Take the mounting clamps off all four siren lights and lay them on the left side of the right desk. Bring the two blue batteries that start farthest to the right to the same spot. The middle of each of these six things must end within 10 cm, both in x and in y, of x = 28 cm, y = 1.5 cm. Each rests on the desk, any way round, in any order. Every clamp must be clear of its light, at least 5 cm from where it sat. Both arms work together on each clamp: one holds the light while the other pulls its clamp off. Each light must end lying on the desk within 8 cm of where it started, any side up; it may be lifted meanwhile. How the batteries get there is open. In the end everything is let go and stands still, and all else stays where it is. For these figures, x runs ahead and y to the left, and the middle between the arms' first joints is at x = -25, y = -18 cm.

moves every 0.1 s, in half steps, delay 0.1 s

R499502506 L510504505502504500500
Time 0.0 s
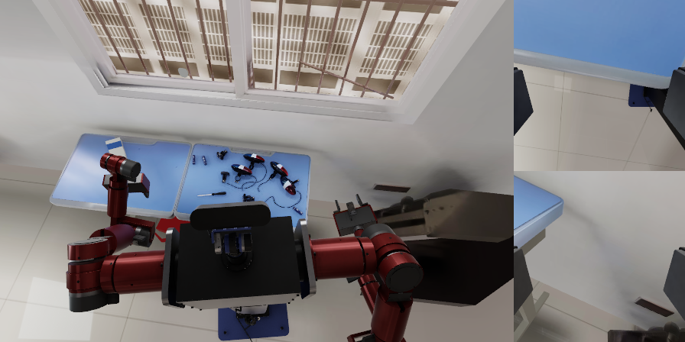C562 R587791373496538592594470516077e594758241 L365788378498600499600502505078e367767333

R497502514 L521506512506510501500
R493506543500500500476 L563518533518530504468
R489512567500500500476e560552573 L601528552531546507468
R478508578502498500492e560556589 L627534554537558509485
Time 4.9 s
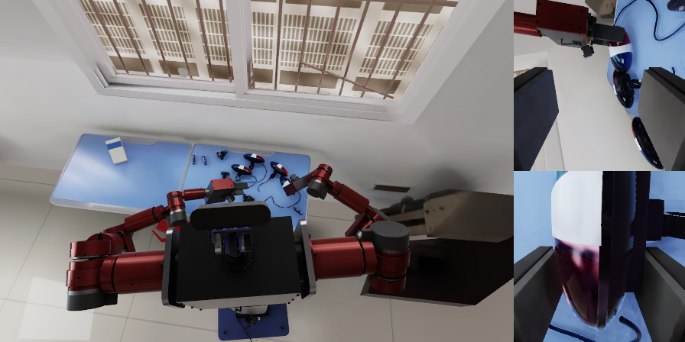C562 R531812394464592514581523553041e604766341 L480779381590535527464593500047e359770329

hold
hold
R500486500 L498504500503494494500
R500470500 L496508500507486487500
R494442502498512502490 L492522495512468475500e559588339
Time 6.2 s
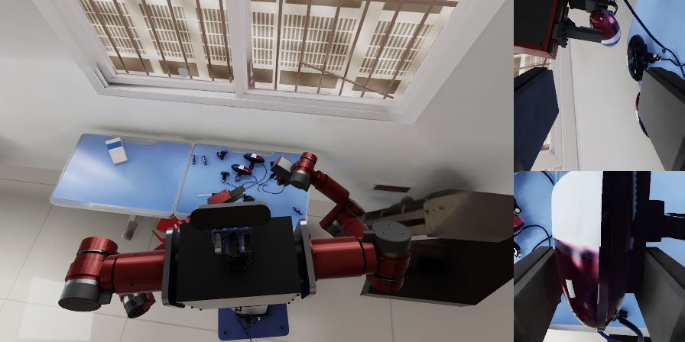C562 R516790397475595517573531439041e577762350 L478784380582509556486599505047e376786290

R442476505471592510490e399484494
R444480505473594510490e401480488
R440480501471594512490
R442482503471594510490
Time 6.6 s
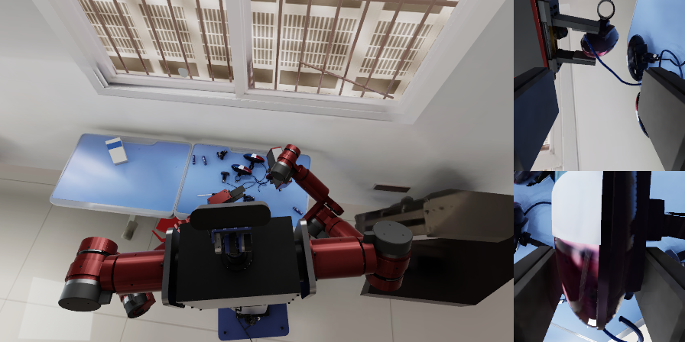C562 R507786398479597514517518403041e559758349 L478784380582509556486599505047e376786290

R444484505471594508490
R448488504473586510490
R452490504477580508490
R466494501482554505490
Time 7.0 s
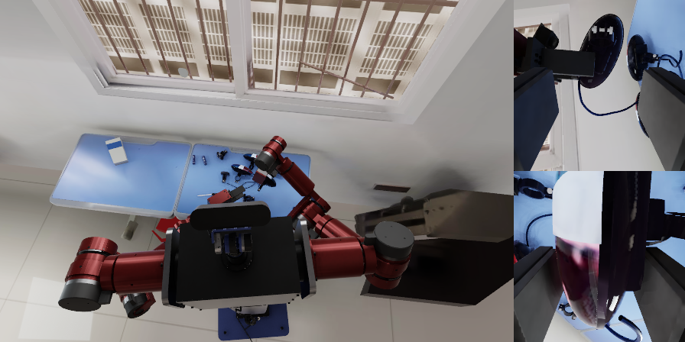C562 R495784400480598507440493421041e546750349 L478784380582509556486599505047e376786290

R478494500490528505490
R492498501496514502490
Re507498507
Re509498507
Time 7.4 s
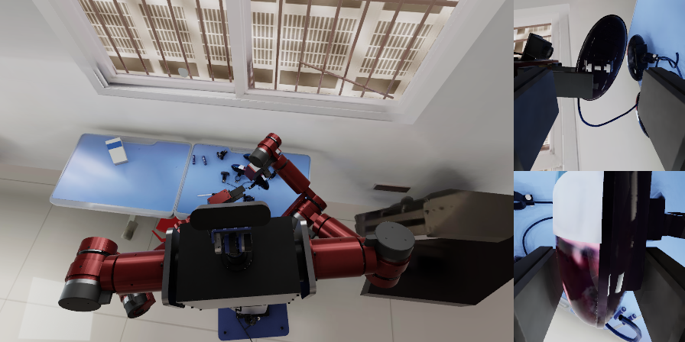C562 R492783400478598505431488429041e543747349 L478784380582509556486599505047e376786290

hold
hold
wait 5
L506500503
L513502507
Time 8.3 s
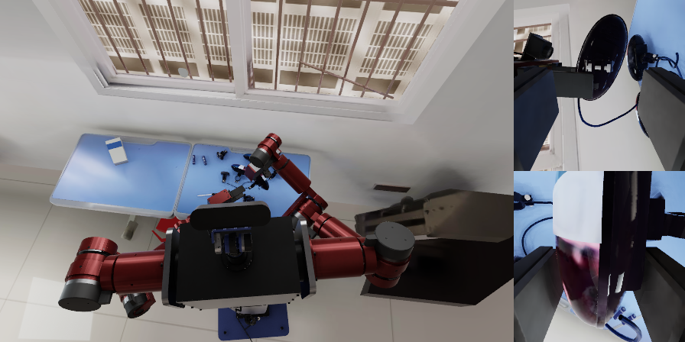C562 R492783400478598505430488429041e544747350 L478784380582509556486599505047e376786290

L532504519498500500500
L549506532496500500500
L547502530
L538500525
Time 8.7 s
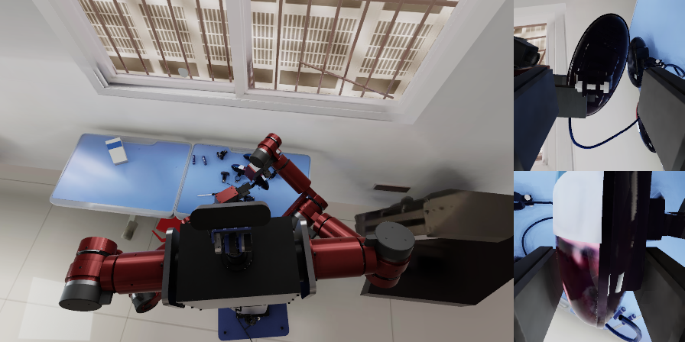C562 R492783400478598505430488429041e544747350 L486785385582511556485599503047e383786294

L521500514498500500460
L506498505500500500460
L500498502500500500471
L500500500500500500476
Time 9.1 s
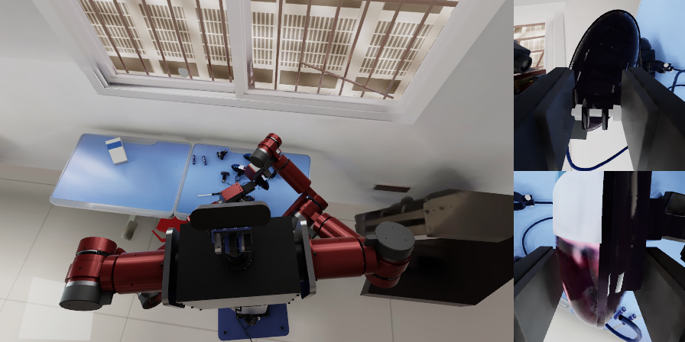C562 R492783400478598505430488429041e544747350 L489785388582511556485599502025e387786297

L500500500500500500476
L500502500500500500476
hold
L496500494
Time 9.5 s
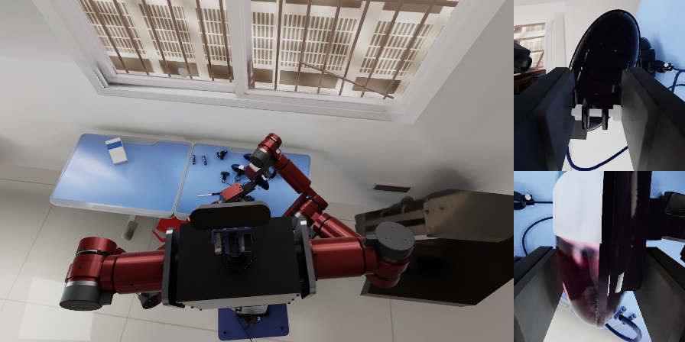C562 R492783400478598505430489429041e544747350 L490785388582511556485599503025e387786296

L489498491
L478498480
L467498469
L474500476
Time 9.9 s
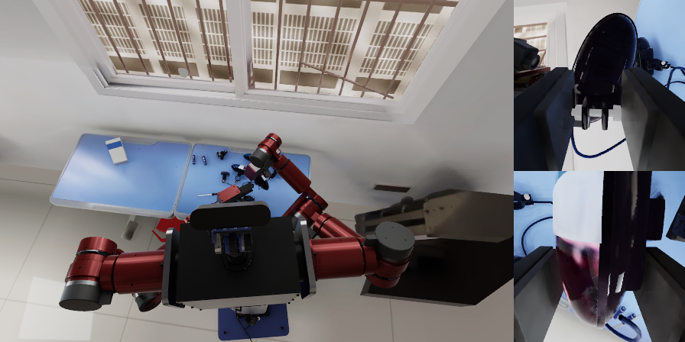C562 R492783400478597505430488429041e544747350 L486784385582510556485599503025e384786294

L485502485
L493500493
hold
hold
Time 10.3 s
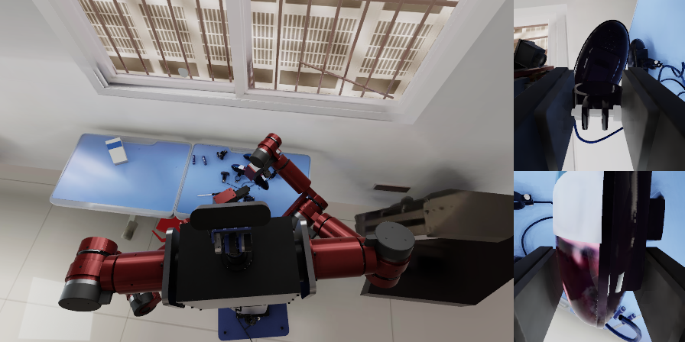C562 R492783400478597505430488429041e544747350 L483784382582511556485599503025e381786291

hold
R506498498498506498490 L496502504500500504490
R511498493496512496490 L491504507501500508490
R535496483487538493490 L466512525504500524490
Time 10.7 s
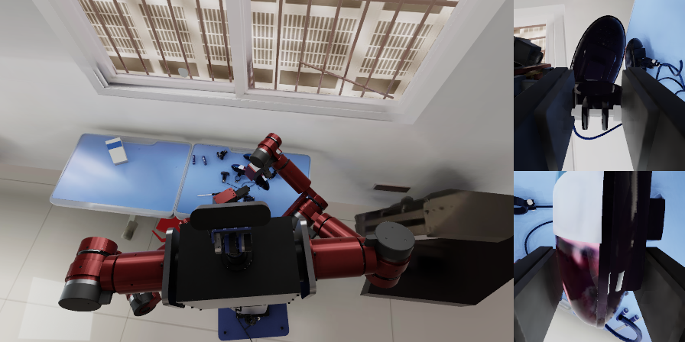C562 R494783399480598505427489433041e544747350 L482785382582513556482598503025e379786294

R558494473479562490490 L443522543507500540490
R570502472475578488490e516512503 L428522556510502549490
R580508475473590484490e521512506 L419526561511502557490
R588520491470590482490 L415524565513502557490
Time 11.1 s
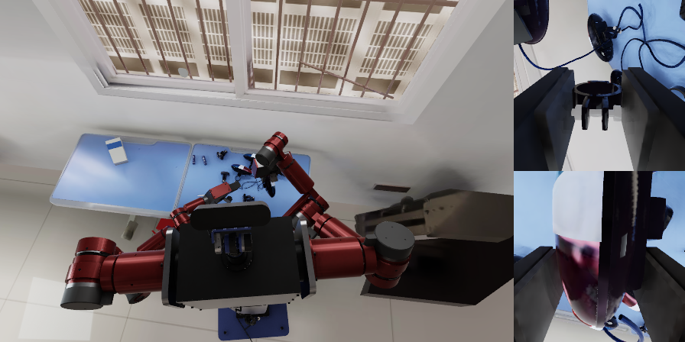C562 R507783394489599496403489480041e546749350 L469791391574536556452588507025e373784303

R584530499471590484490 L417522565515502557490
R587540511471592484490 L415524567513502559490e485470565
R586548519471592484490 L415526567511502559490e497472556
R574560526475578486490 L419522565513500555490
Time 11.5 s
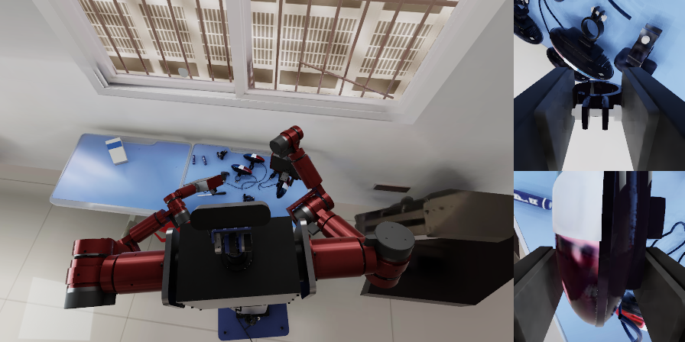C562 R529792395493597476419508558041e553751353 L448799407549563560415551515025e365776321

R563568529479564490490 L417524565513502557490
R542566517485540493490 L421538561511502555490
R521562506494516497490 L425546558510500551490e526494518
R506548501498506498490 L447548540507500538490e534510495
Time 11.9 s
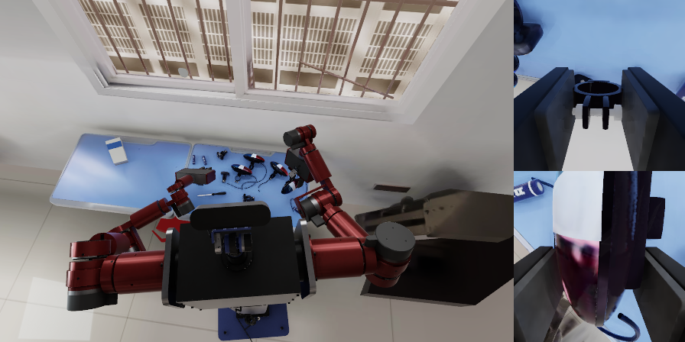C562 R537806399489595469441519579041e559751356 L430807421519573566402509519025e366771330

R502536498 L474548520502500520490
R502518498498500500514 L487528509501500510516
R502506498498500500514 L496506502500500502516e521514484
R500502500500500500509 L500500500500500500509e519514484
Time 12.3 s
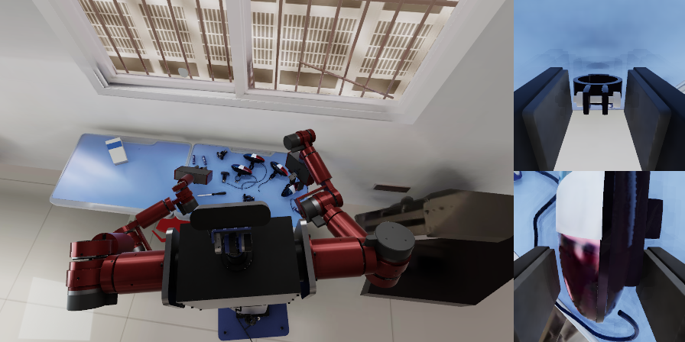C562 R538811399489594468442520579056e560752356 L426813424512573567402499519041e369772329

L504502498
hold
hold
hold
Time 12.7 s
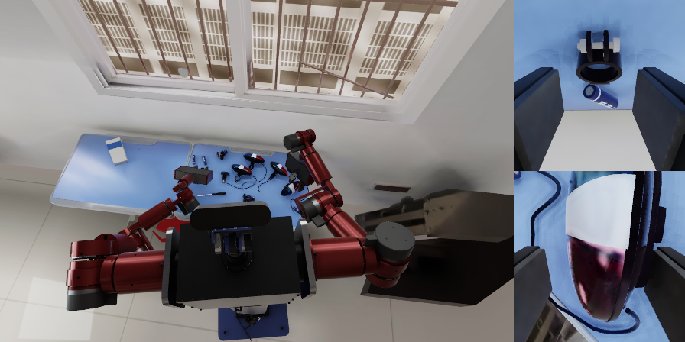C562 R538811399489594468442520579054e560752356 L426813423513573567402500519041e371773328

hold
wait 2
R500486506 L500486498
R503470510 L500472494
R502448520504488500500 L507454489500504496500
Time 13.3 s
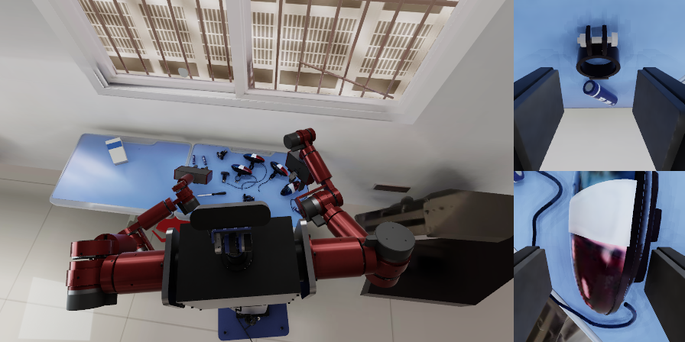C562 R538808399490594468442520579054e559749358 L426811423512573567402500518041e371774327

R498432528506476498500 L513440485501506492500e505506494
R484452527510446495500 L536448479502510478505e504516476
R472476526514420495500 L564462471501516462505
R468486521515410493500 L571464464503520458500
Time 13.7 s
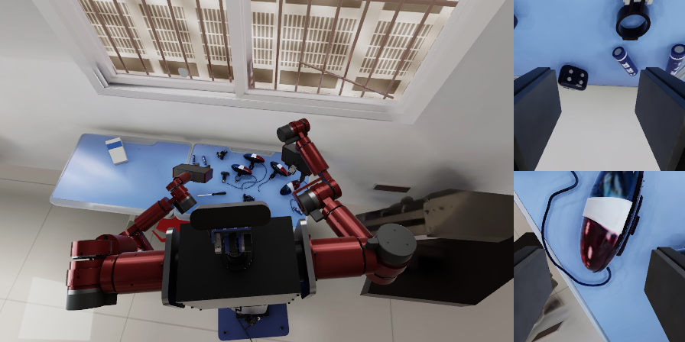C562 R535799405503596474415517550054e555742360 L435799418531569566405517527045e370775325

R468488523515402493500 L577462462502522456500
R462490523515402493500 L579462461502524454500
R462490523517402491500 L577462462502524454500
R461492519515404493500 L573464462502522456500
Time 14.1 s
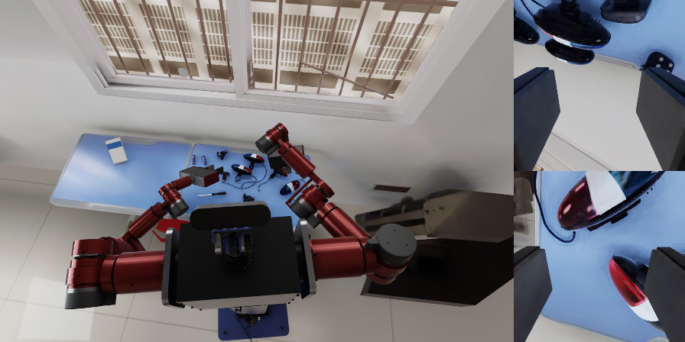C562 R527796411521598497405520478054e549740357 L453790409565549558424548545045e367777320

R461494517516406495500 L573464464502522456500
R473496514512430495500 L556476471499516468500
R483500507508454497500 L535484481500510480500
R490498505504476498500 L519490490501506488500
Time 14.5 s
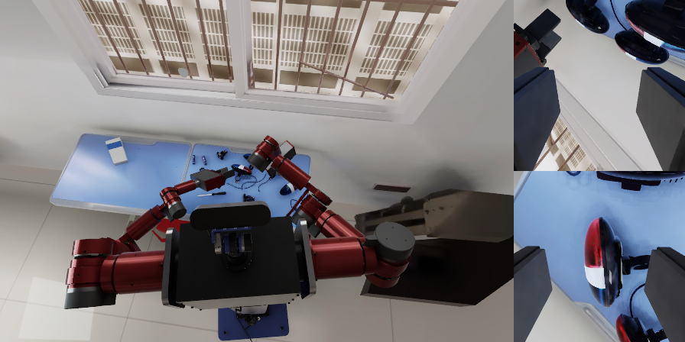C562 R521795414521596517428526436054e548746353 L465784404581531550444563553045e364777318

L504500498e489492509
Re508500505 Le491494507
Re510500505
R504498504
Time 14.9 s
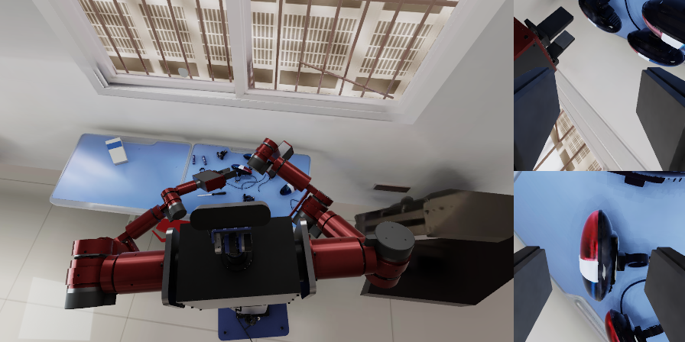C562 R520795414520596519433528431054e549746353 L467783403583528548447565554045e362776320

R500500500
hold
hold
hold
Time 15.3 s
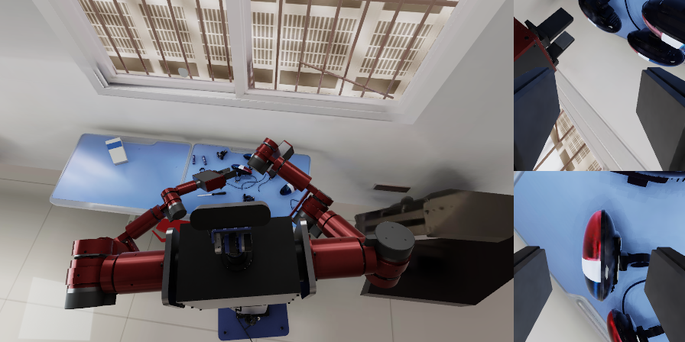C562 R520795414520596519433528431054e549746353 L467783403583528548447565554045e362776320

hold
hold
R500504500
R502510500
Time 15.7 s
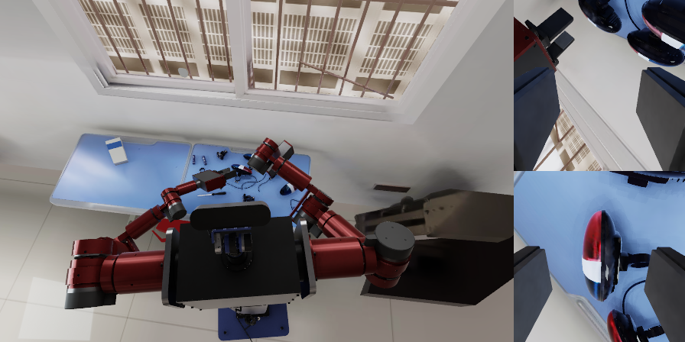C562 R520795414520596519433528431054e550747353 L467783403583528548447565554045e362776320

R506528503
R510546505
R514558505
R517564509
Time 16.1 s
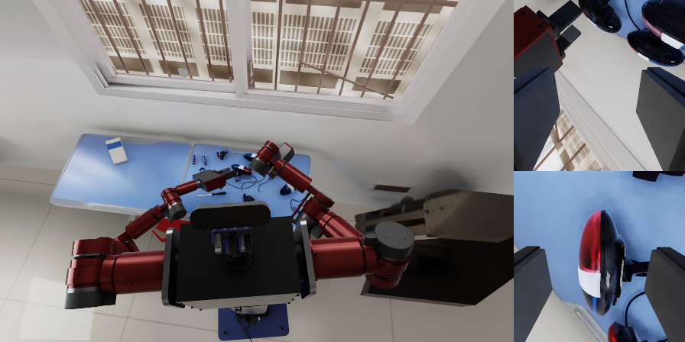C562 R522804416520596519433528432054e551749352 L467783403583528548447565554045e362776320

R513550507
R510534503
R506518501498500500460
R502508500498500500460
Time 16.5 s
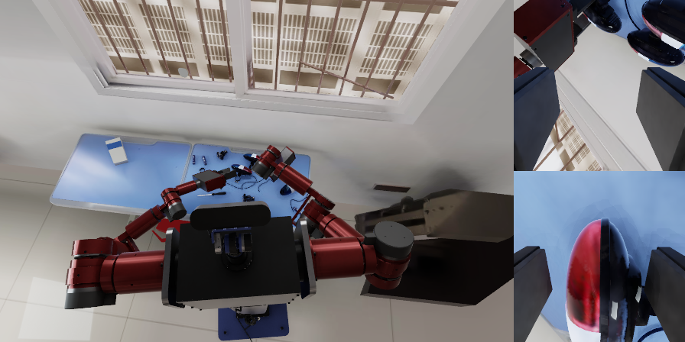C562 R524811417520596519433527431041e551751351 L467783403583528548447565554045e362776320

R500502500500500500460
R500500498500500500460
R500502498500500500460
hold
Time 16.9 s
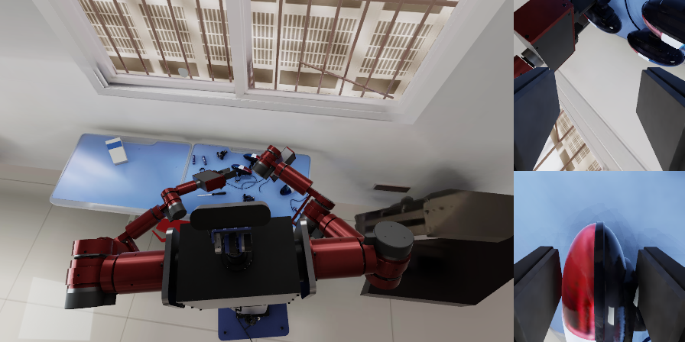C562 R524812417520596519433528432041e552751351 L467783403583528548447565554045e362776319

hold
R500484500 L504502498504498498500
R500470500 L508504495506498498500
R491446489495508510490 L515512491512494495500
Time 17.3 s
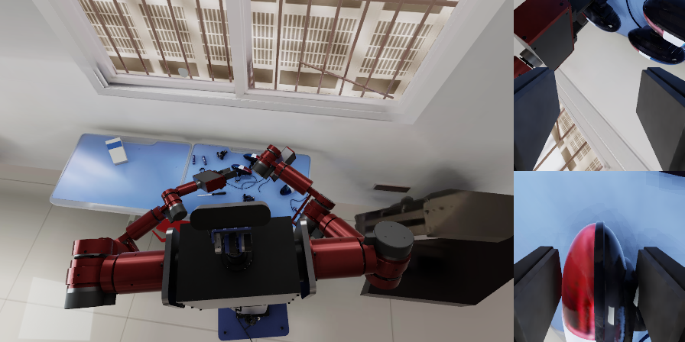C562 R524810417520596518432527432041e552750352 L467783403583526549447564555045e364777317

R482428477490514519490 L521514488519490490500
R455450460481532540490 L517514487511494493500
R431476441471548559490 L509508491504498496500
R415484447465552567490 L504502498
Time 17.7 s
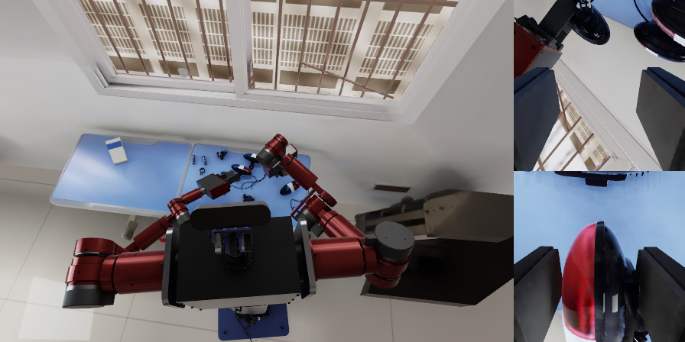C562 R517799409499600504417502445041e553750354 L470785401581517556447561559045e369782310

R404488456462556571490
R407490472463552565490
R413492487469546559490
R443494495481528536490 Le493496507
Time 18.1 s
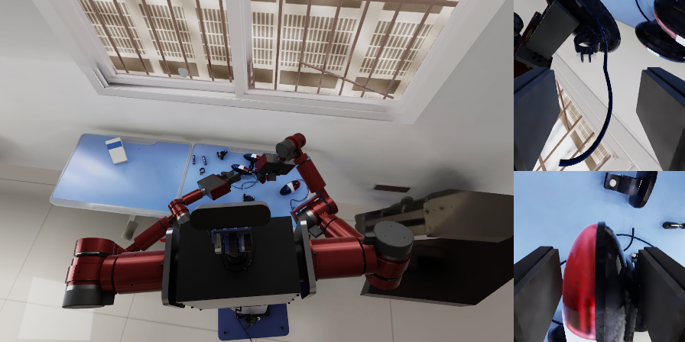C562 R496796402448585489416447488041e555757350 L471785400581516556447561559045e370782309

R474498496489512517490 Le491496507
R488498499497506508490
hold
hold
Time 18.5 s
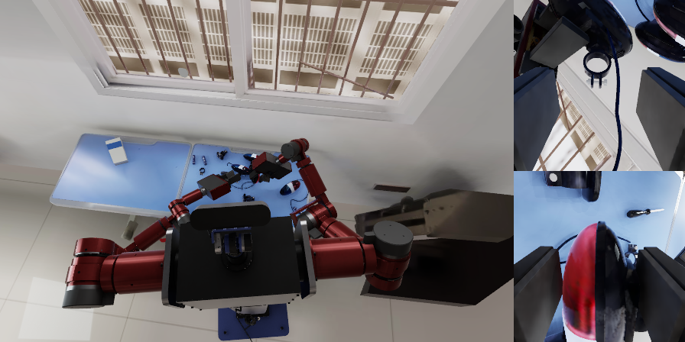C562 R490795401436576490424436500041e555760347 L471786400581516556447561559045e369782310

hold
hold
hold
hold
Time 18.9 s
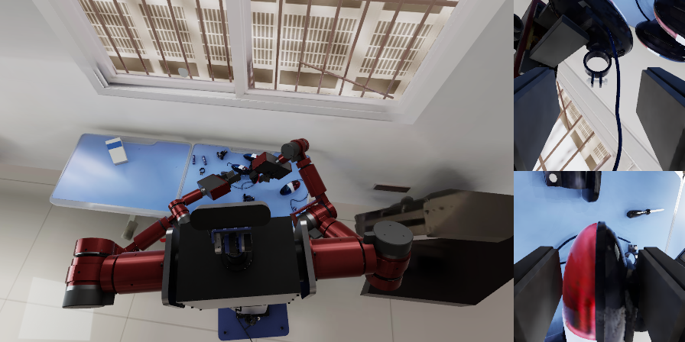C562 R490795401436576490424436500041e555760346 L471785401581516556447561559045e369782310

L506500503500498502500
L513502507
L534504519498500502500
L549508532499498506500
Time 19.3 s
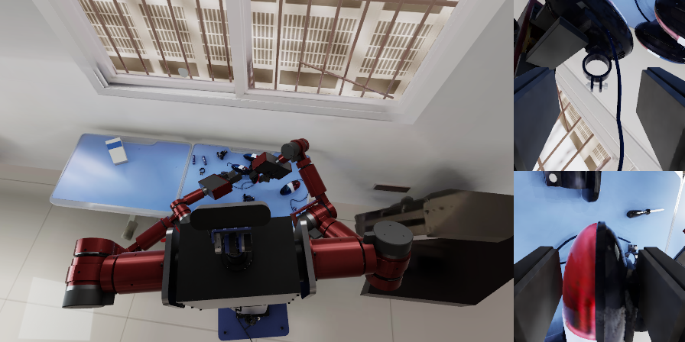C562 R490795401436576490424436500041e555760346 L474787403581518556446561558045e373782311

L547504530
L540502525
L521502514500500500460e514492521
L506498503500500500460e499496510
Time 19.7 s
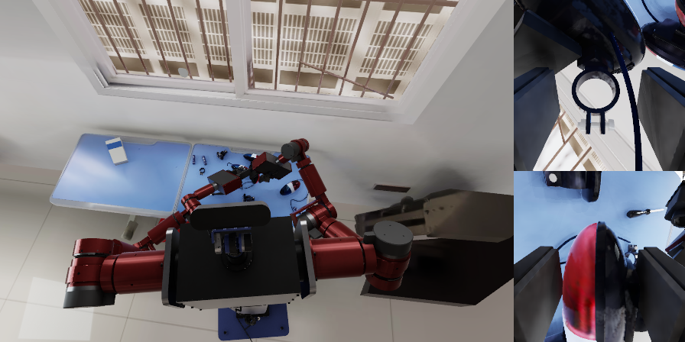C562 R490795401436576490424436500041e555760346 L482788408580519557444560557028e381781315

L500500500500500502472
L500500500500500500476
L500500500500500500476
L500500500500500500476
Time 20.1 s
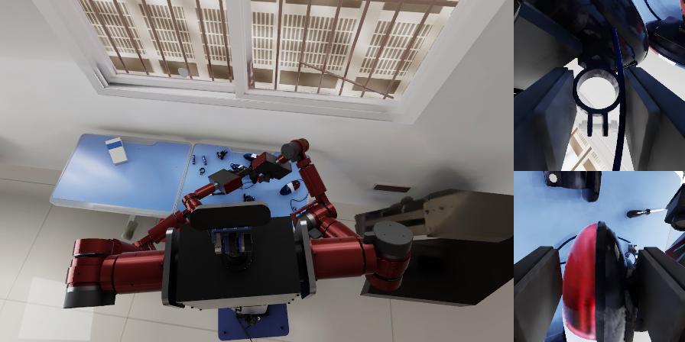C562 R490795401436576490424436500041e555760346 L482788408580520557444559558025e381780316

L496494500
L490492501
L478480500
L466470499
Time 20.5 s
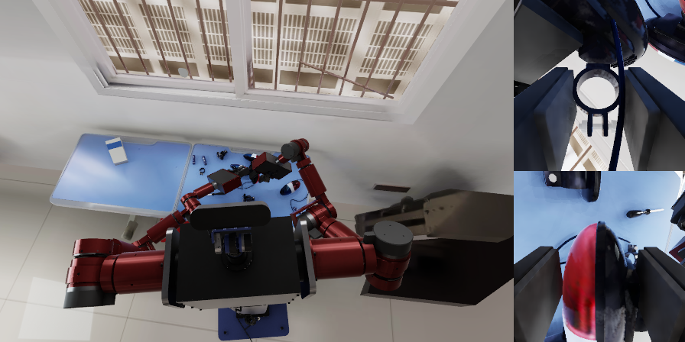C562 R490795401436576490424436500041e555760346 L479785408580520557444560557025e379780316

L474478500
L484488501
L494494500
hold
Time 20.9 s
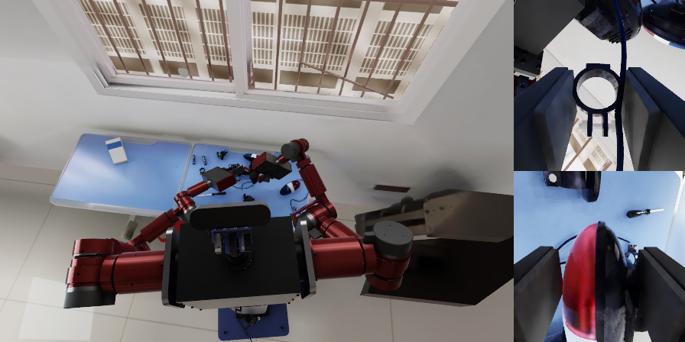C562 R490795401436576490424436500041e555760346 L476782408580520557444560558025e375780317

hold
hold
R506502501501498494490 L494502500496498500490
R512502503503494490490 L488504501490494499490
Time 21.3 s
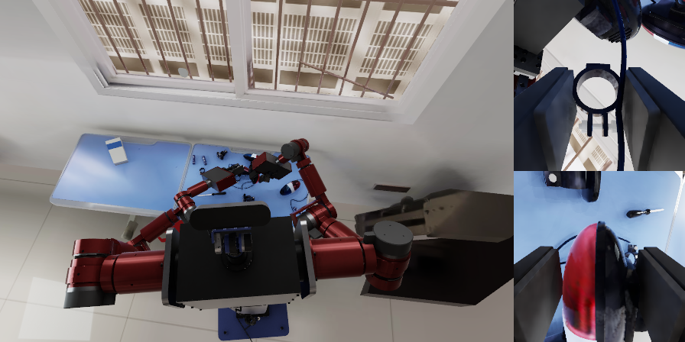C562 R491795401437577490422437499041e554759347 L475782408579521557443560556025e376780315

R533504513516480471490 L464514503468478497490
R556506521526470452490 L442524505449466494490
R571504528533462439490 L430526504437456489490
R579508532538456429490 L420532505427450488490
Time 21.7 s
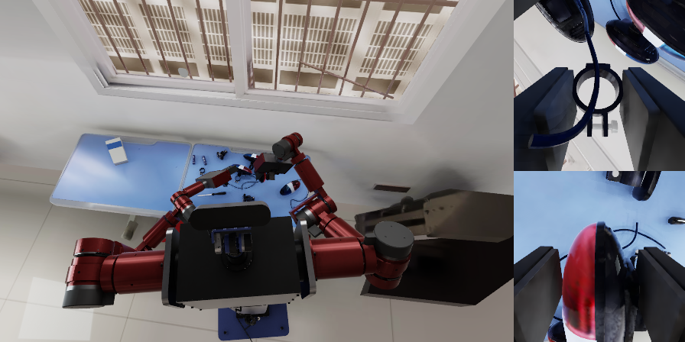C562 R502797405469595494409469472041e553754351 L463788409565542564436576515025e385782311

R579506534538456429490 L420528507427450488490
R579506532538456429490 L418526509427450490490e548474546
R566518527533462437490 L416524509427450490490e533466565
R554532518524470450490 L417526511429450490490
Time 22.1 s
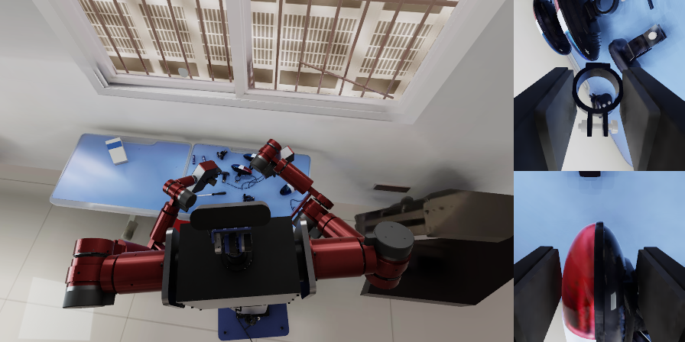C562 R519799412519596521423528443041e550751350 L443797409545574550450568446025e397777316

R533544509514482471490 L419524511427448490490
R514556501505492488490 L419524511427450492490
R508546499501498494490 L423532512433454491490e473436590
R504534498 L425544512435454491490e453434586
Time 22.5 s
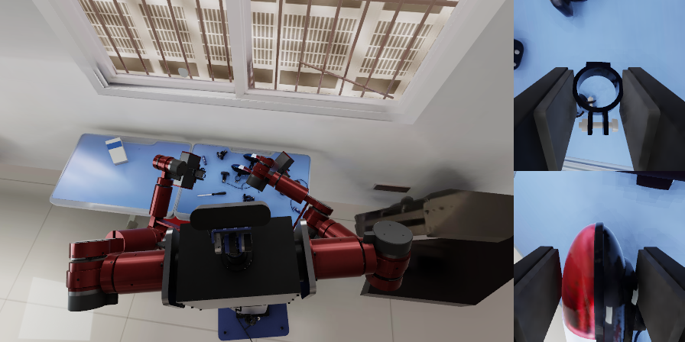C562 R524808414531590530433543440041e550755347 L428804409538590522479531407025e399767331

R500518498500500500514 L439548509453468496490
R500506498500500500514 L460544507472482498490
R500500500500500500509e509496507 L480526504486490499516
Re509496509 L492506503498498500516
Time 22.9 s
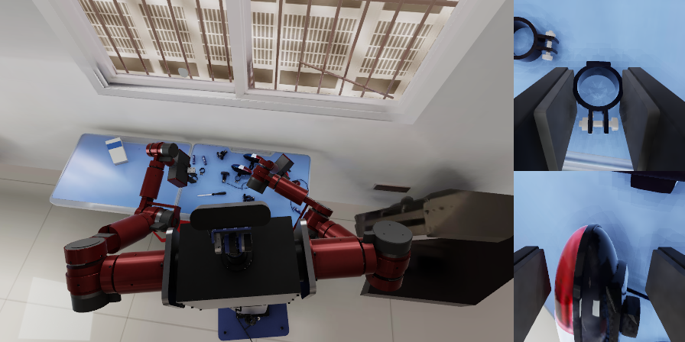C562 R524811413531590530433543439055e550756346 L417814410539592501500501400028e392758343

R504498504 L500500500500500500509
hold
hold
hold
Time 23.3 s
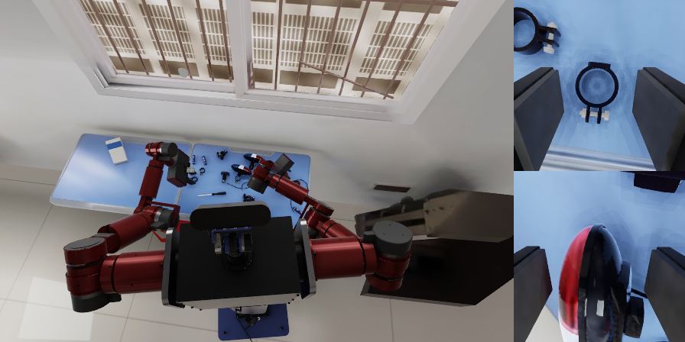C562 R524811413531590530433543440054e551755346 L417815411539592501501500400041e391757343

hold
hold
hold
hold
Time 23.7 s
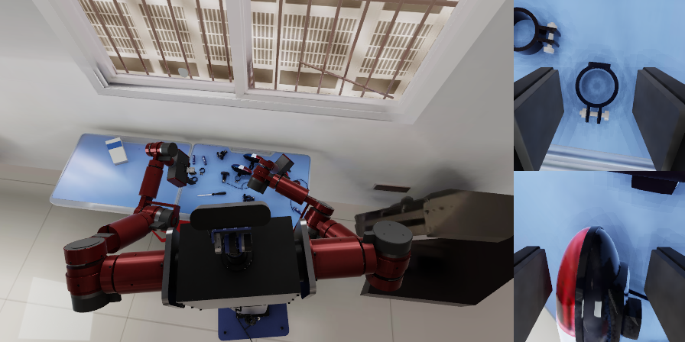C562 R524811413531590530433543439054e551755347 L417815411539592501501500400041e392757344

R498494498 L498482500
R496488496 L496462500
R485470493500498502500 L520438500
R475452490500494504500 L544424500
R458450505501480510500 L596416500502500500505
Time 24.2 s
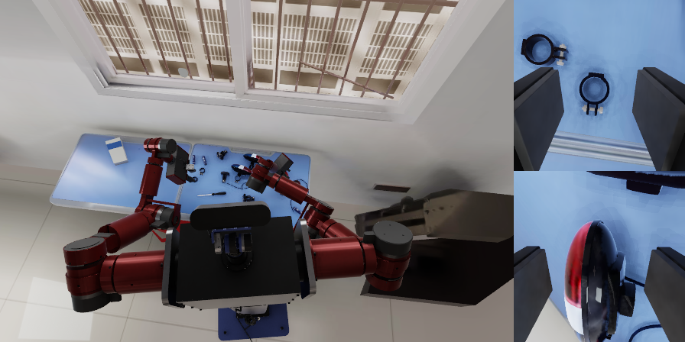C562 R521805412530591530434542438054e551754348 L421802410538592500501499400041e397753345

R448454522503468514500 L636412499502500500505
R445468539503460518500 L636414499499498492500
R442482549504452522500 L621418502497492486500e535454515
R446486549504454522500 L587430507493472466500e510492501
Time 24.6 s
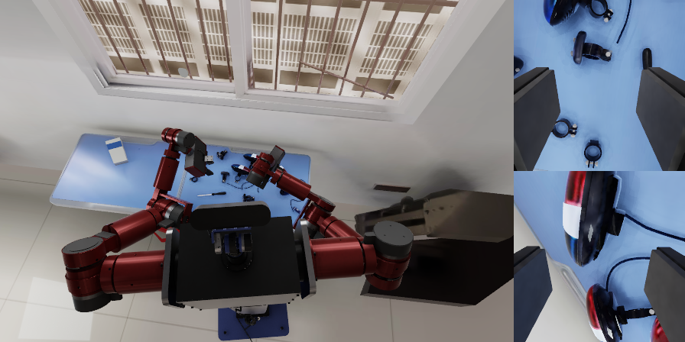C562 R508798419505592538451536420054e553752351 L449784410543590501506498400045e408747346

R450488546504456522500 L551442512488454449500
R465490535503468516500 L515458515483442435500
R482494524501482508500 L489468517482438427500
R491496513500490504500 L463486517483442435500e489570441
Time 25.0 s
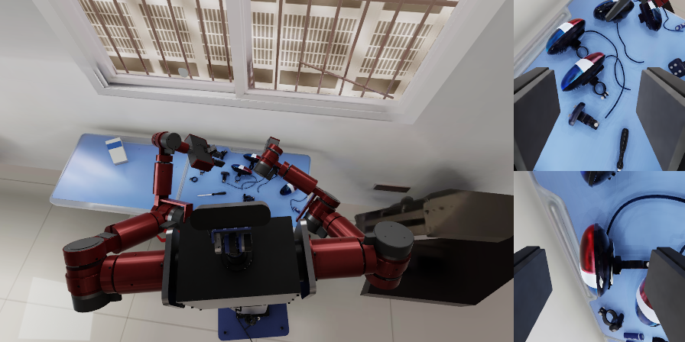C562 R499796427484591538469532411054e556751354 L453773414577561518541475412045e410753340

R498498504 L447496516483448443500e479568446
L457508510489470467500
L476506504495486484500
L490500501498494494500
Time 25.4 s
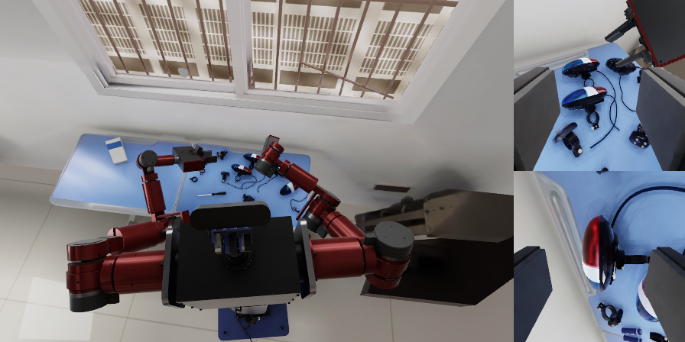C562 R499796428483591538469532410054e557750354 L446772416585541534551456426045e409762332

Le488510497
Le488508499
L498504500
hold
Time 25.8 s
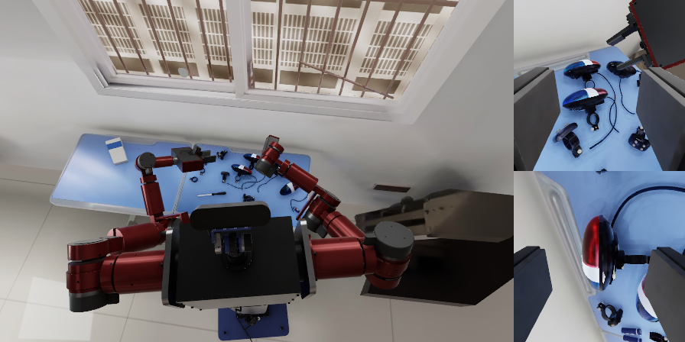C562 R499796427483591538469532410054e557750354 L445772416585540535552454428045e408763331

hold
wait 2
R500504502
R498508504
R495524510498498502500
